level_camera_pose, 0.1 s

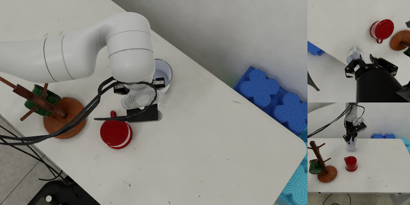R -42 732 218, -1 99 12, -99 0 -11, 43. Camera 885, 0 97 24, 100 0 0
R489683304499599512401500489043

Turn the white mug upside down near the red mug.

R495682303497596528400500491044
